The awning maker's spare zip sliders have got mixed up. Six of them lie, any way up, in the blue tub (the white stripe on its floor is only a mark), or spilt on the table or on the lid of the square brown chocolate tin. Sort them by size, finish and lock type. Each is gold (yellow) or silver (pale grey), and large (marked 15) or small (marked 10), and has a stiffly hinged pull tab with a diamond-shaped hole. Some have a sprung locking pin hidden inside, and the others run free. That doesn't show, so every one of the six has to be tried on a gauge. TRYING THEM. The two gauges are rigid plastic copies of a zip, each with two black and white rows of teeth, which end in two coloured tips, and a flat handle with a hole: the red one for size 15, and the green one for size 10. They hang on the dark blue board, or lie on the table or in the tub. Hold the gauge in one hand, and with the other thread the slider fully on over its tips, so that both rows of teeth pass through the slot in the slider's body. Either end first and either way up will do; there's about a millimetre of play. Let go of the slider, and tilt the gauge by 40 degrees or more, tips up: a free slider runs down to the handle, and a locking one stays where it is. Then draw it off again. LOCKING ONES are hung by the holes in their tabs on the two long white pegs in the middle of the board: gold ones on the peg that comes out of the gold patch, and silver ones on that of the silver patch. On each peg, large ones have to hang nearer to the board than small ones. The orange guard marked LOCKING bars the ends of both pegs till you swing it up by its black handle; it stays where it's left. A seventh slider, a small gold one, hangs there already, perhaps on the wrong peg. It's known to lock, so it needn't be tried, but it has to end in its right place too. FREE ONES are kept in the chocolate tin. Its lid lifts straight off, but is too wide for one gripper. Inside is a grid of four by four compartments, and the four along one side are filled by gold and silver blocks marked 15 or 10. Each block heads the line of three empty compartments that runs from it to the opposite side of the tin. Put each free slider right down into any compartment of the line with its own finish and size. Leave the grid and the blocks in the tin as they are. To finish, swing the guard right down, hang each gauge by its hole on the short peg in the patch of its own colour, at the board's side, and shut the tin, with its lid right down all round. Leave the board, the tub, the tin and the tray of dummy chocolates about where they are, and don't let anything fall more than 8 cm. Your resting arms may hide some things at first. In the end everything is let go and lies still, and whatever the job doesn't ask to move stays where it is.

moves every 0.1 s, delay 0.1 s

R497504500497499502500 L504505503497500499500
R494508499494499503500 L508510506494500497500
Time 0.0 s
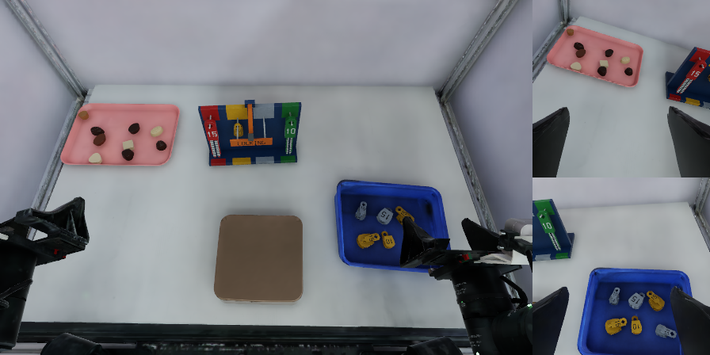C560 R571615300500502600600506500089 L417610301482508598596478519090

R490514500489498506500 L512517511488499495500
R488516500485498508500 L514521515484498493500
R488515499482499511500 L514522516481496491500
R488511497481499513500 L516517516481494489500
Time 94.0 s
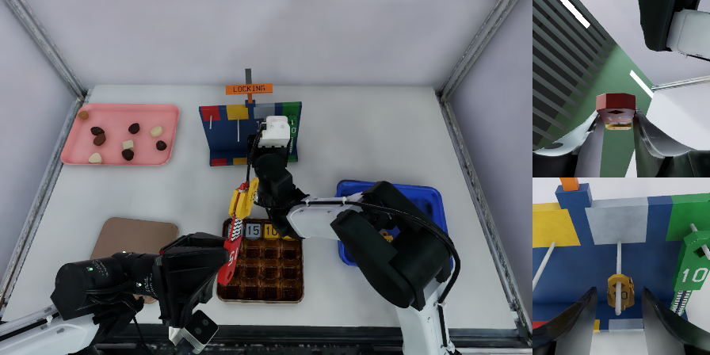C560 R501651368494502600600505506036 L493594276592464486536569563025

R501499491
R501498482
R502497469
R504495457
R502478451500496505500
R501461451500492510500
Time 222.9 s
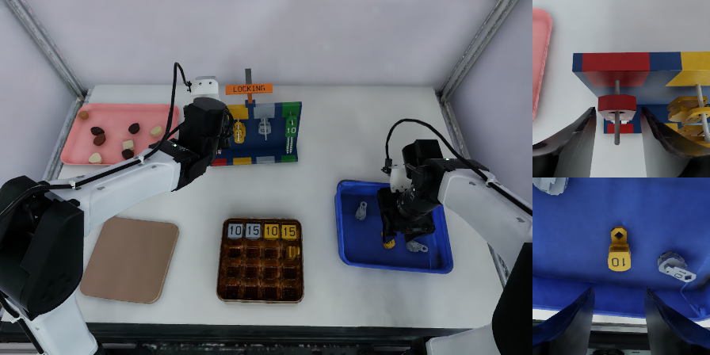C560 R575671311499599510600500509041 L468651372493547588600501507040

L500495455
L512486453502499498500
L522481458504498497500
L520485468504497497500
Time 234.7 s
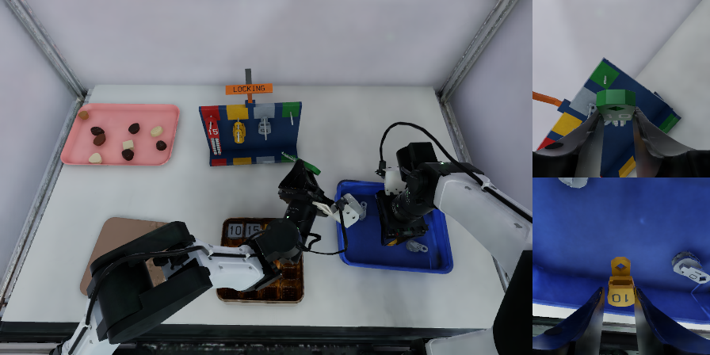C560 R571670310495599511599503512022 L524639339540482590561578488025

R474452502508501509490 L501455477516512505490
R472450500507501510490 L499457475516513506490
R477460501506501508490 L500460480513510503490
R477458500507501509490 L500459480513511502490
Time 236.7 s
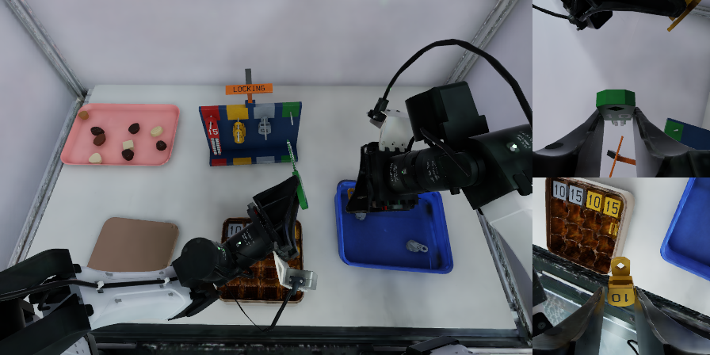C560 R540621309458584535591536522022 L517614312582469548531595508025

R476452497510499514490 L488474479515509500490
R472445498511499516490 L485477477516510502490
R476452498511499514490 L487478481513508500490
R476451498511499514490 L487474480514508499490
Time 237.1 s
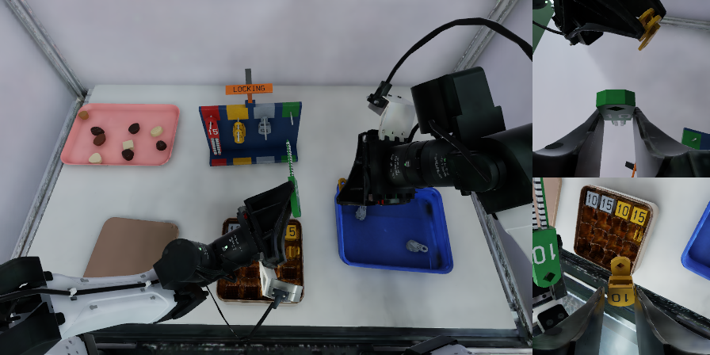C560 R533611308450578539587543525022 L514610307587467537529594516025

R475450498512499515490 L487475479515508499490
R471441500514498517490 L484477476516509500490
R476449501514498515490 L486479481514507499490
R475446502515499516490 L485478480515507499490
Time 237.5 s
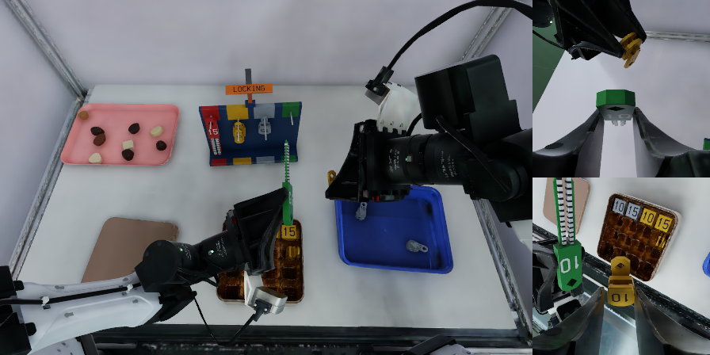C560 R527603306443571541582549529022 L511605301590465526529593524025

R474445502515499517490 L485480478516508499490
R470437501517498520490 L482480476517508500490
R476443502516499517490 L485481481514506499490
R476442502516499518490 L485480479515507498490
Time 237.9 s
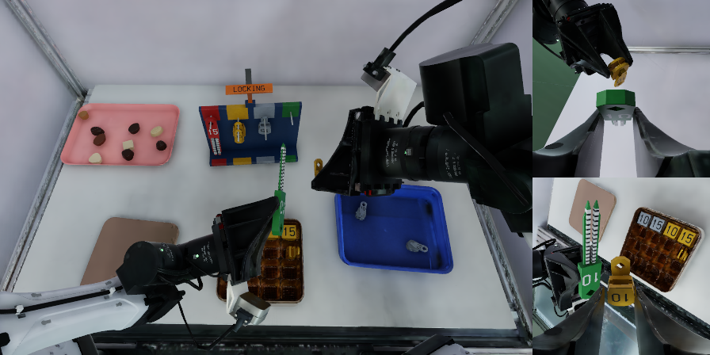C560 R521594306436562545577555533022 L508601296592463515531589533025

R475439500517498519490 L484482477516507499490
R473435499518498521490 L482485476517507500490
R471431498520498523490 L479480472520508499490
R470427497521498525490 L478478469521509499490
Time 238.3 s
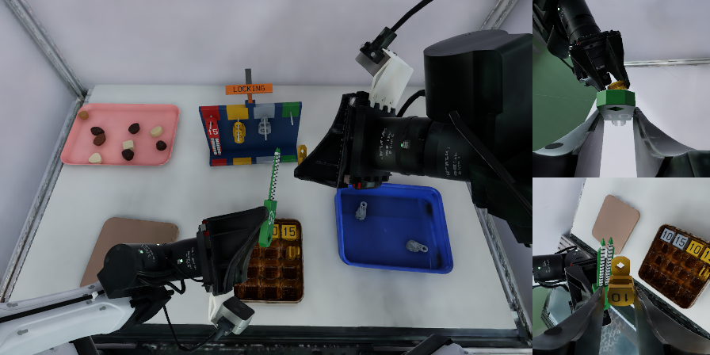C560 R514586306429552547569561538022 L504597290592462503533584542025

R475431497520499523490 L481483473519508499490
R478436497520500523490 L482485471518508500490
R483442498519501522490 L484487472517507501490
R485448498518501521490 L485488473516506501490
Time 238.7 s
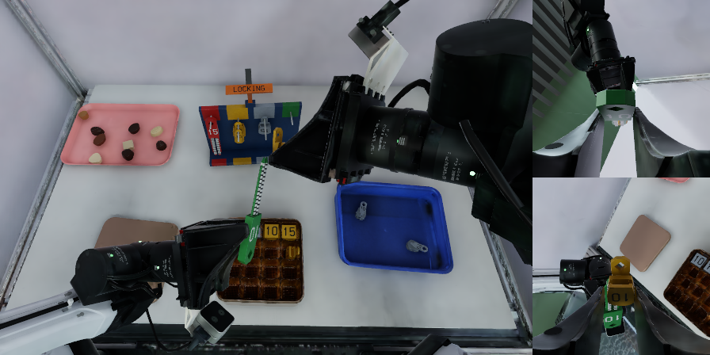C560 R506575303420534549557567548022 L498591282591461489539575554025

R489455500516502518490 L488491480512505502490
R491465498514502516490 L494500490506503503490
R494473496512502514490 L500506499501501504490
R496478494511502512490 L502508503499500504490
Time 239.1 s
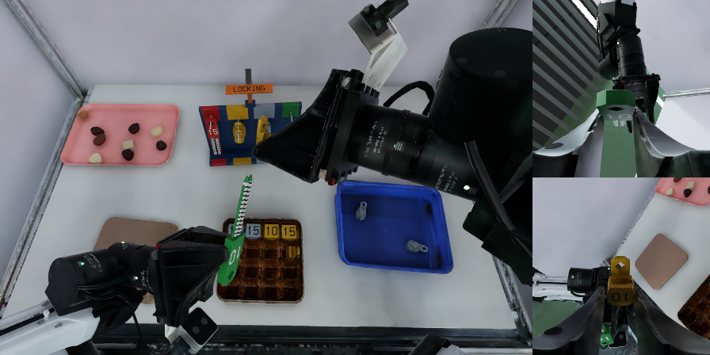C560 R502570302416522550549568554022 L494587275590462478543566562025

R498477494511503512490 L502507505498499503490
R498475495511503512490 L502506506498498503490
R498476495510503511490 L501506506498498503490
R499477496510503511490 L501505506498498502490
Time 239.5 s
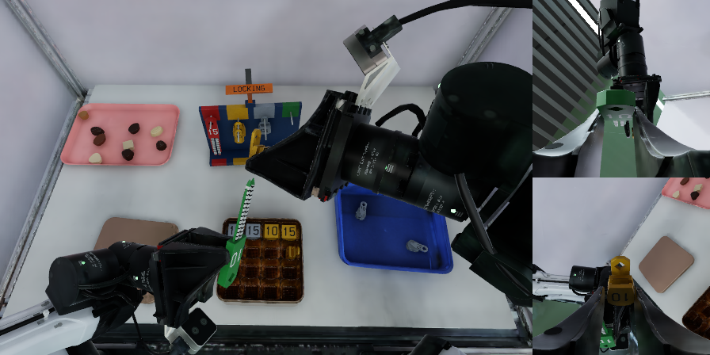C560 R500572299415517549546569556022 L494587274590463477543566562025

R499477497509503511490 L500503504
R501477498508503510490
R501476499507502509490
R501476499507502508490
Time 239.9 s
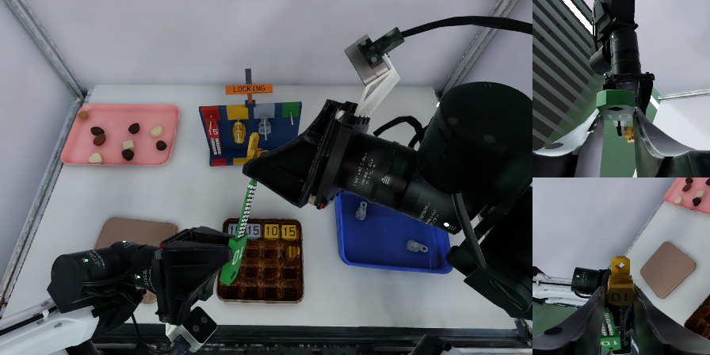C560 R499572299415514551545569557022 L495589275591465478541567562025

R501477499507502507490 L499498501
R502477499507502507490 L499498501
R502479500506502507490 L499498501
R503483501505502506490
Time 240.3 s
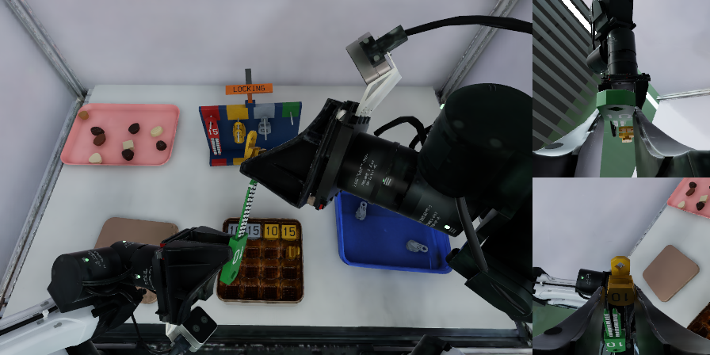C560 R499570298415510551543568559022 L495589275591465479540568562025

R502489501503501504490 L499498500
R500496502 L499498500
R499501502
R499504502
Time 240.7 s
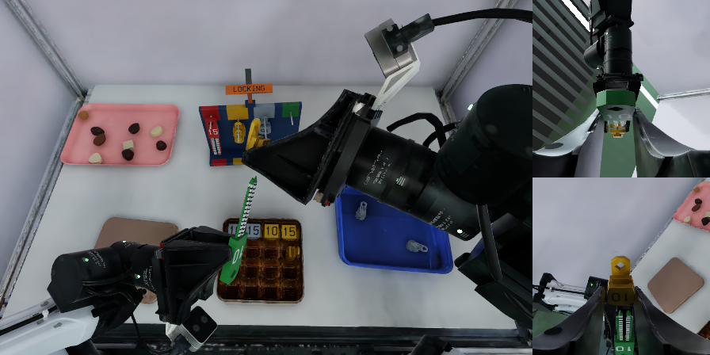C560 R500565298415503553540568561022 L495589276591465479540568562025

R499504502
R499504502
R499504502
R499504502
R499504501
R499503501
R499503500
R500502500
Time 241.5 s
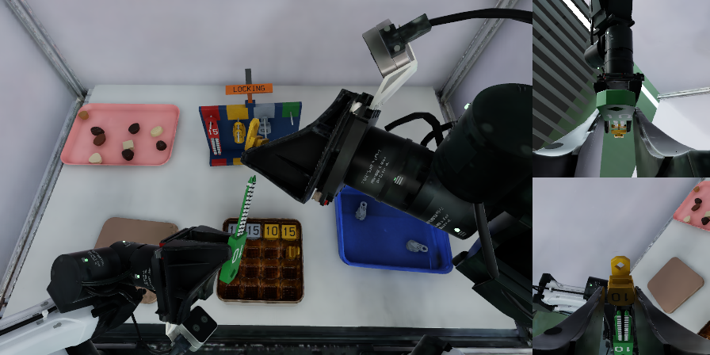C560 R499566298415504552541568561023 L494589276591464479540567562025

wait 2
R500503497
R500505494499499499490
R500507493
R501507493
R501504493
R503499493
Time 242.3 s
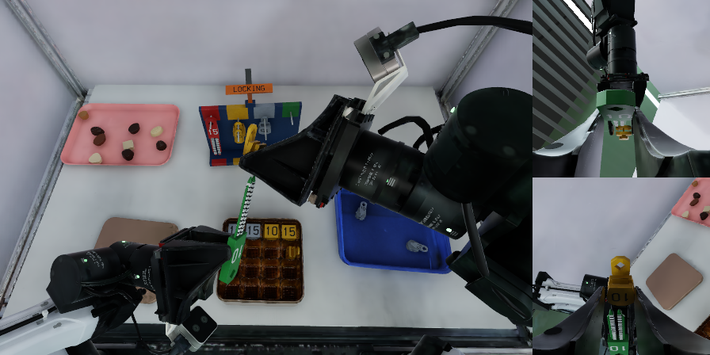C560 R499568298415506552542568560023 L494588276591464479541567562025

R504496494
R504496494
R503496494
R503497495
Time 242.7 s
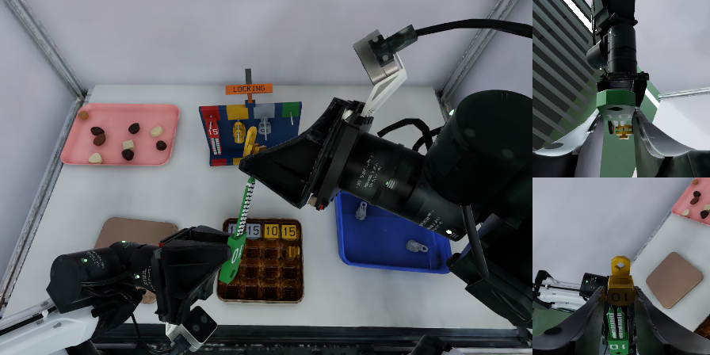C560 R499568298415506552541568560023 L494588276591464479541567562025

R502498497
hold
R499503501
R499503502
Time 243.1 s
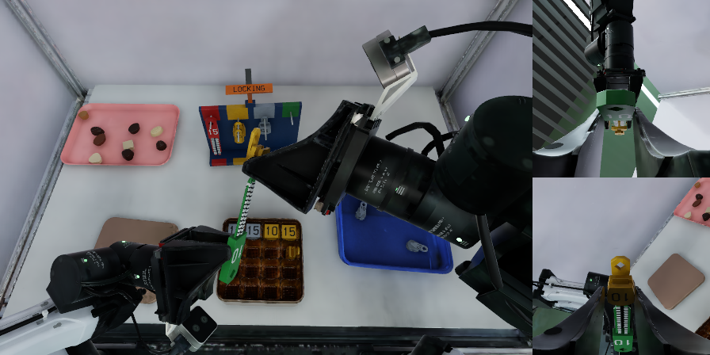C560 R500567296415505552541568561023 L494588276591464479541567562025

R499502501
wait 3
R498501499500499499490
R498502497500498499490
R498503496
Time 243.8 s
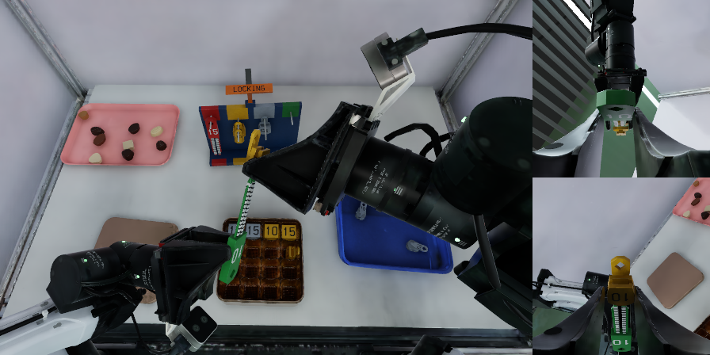C560 R500568296415505552541568560023 L494588276591464479541567562025

R498503495
R498504495500497499490
R498504495
R499503495
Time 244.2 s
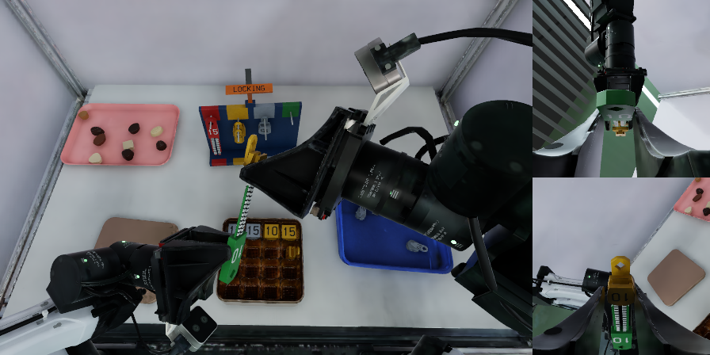C560 R499569296414507551541568560023 L494588276591464479541567562025

R498503495500498500490
R498504494
R499503494501499500490
R499504493
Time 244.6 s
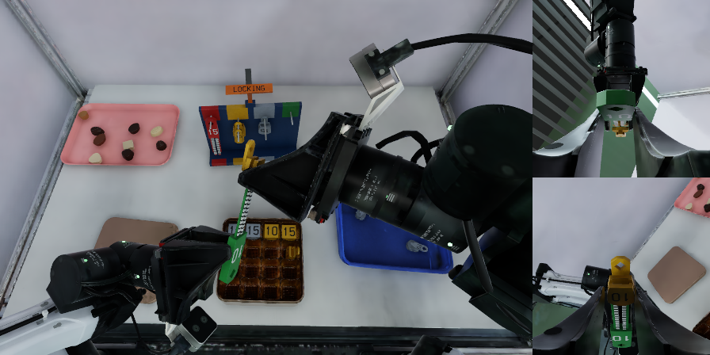C560 R498570294414508550541569560023 L494589276591464479541568561025

R499503495503501501490
R499502496503502501490
R499500497504503502490
R500497500504503502490
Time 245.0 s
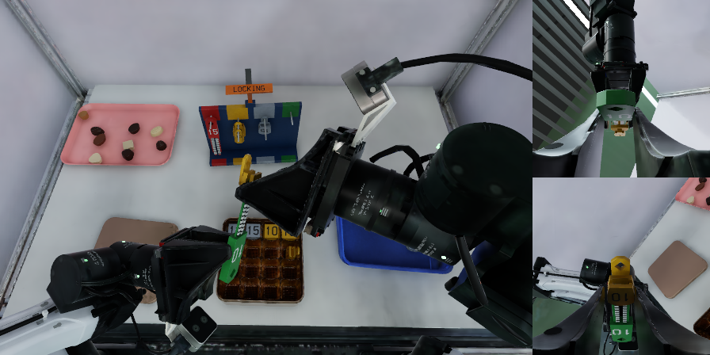C560 R497573292413509549541569560023 L494589276591464479541568561025

R501495501504502502490
R501494502503501502490
R501494502503501502490
R501494502503501502490
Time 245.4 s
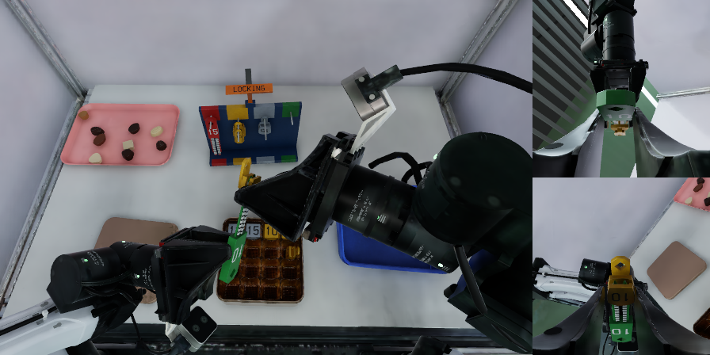C560 R497574292414509550542568560023 L494589276591464480540568561025

R501494502503501502490
R501494502503501502490
R501494502503501502490
R501495502503501501490
R501497501
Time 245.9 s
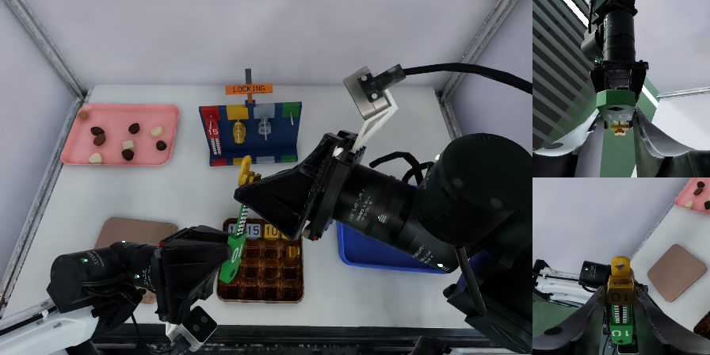C560 R497573292414507551541568561023 L494588276591464480541568562025

R501498500
hold
hold
hold
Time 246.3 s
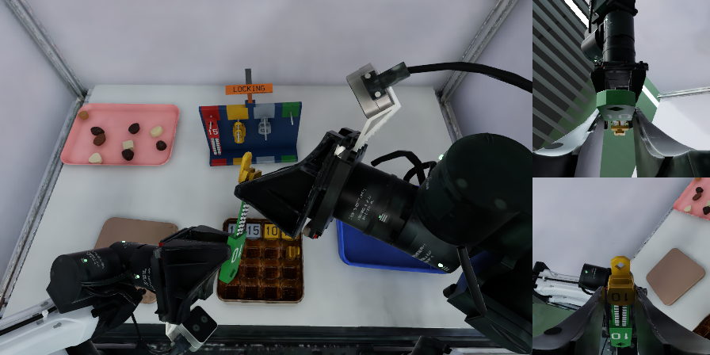C560 R497572292414506552541567562023 L494588276591464479541567562025

hold
R499503496499499500507
R498506494
R497509492
R496510492500500500500
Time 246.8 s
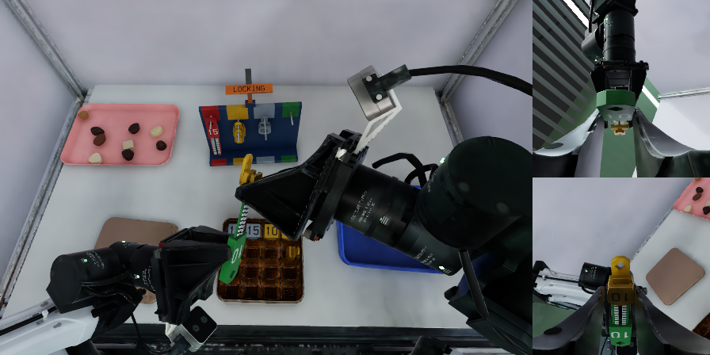C560 R498573292414505551541567562023 L494589276591464479541567562025

R497507494
R497506496
R498505496
R497505496
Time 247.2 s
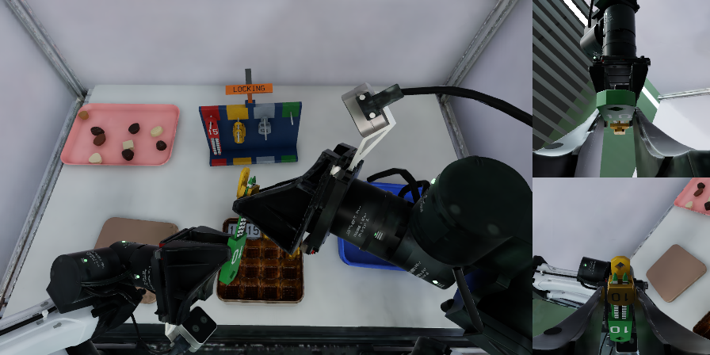C560 R497575289414506551541567562023 L494589275591464479541567562025

R498505496
R498504497
R498503498
R498503498
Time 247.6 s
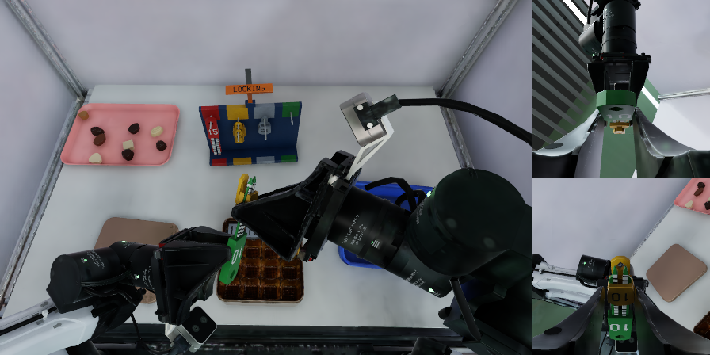C560 R496577288414505551541566562023 L494589275591464479541567562025

R498502499500500500518
R499501499500500500518
R499501499500500500515
R499502499
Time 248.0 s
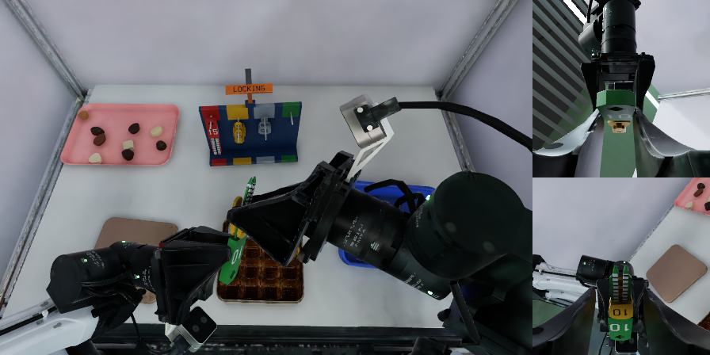C560 R496577288415505552541566562039 L494589275591464479541567562025

R498503499
R499502500
hold
hold
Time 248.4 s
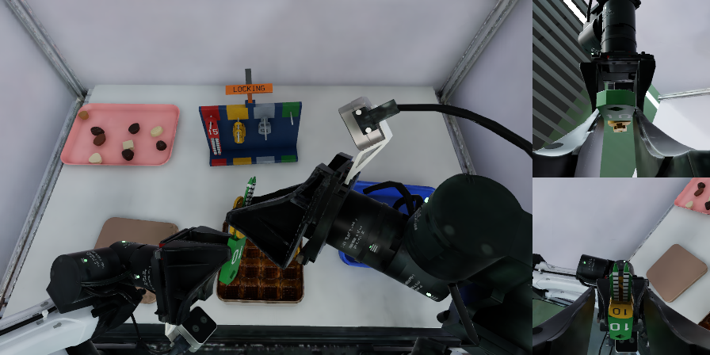C560 R496577288414505552541566562040 L494589275591464479541567562025

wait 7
R499502499498498498500
R498503499497496497500
R497505497494492493500
R496506495492489489500
R497506492490485487500
